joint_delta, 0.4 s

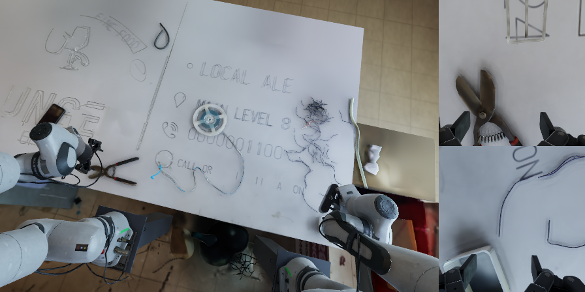R joints 9 -8 -25 -172 -13 160 -75, 285 -490 62, -7 0 -100, 94 -33 -6, 73. L joints 7 -4 25 -167 9 160 -65, 273 581 57, -7 -1 -100, 100 -5 -7, 89. Camera 210 -17 1076, 24 6 -97, 23 -97 0

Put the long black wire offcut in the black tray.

R530508565499552527708516 L510569525583428485770499
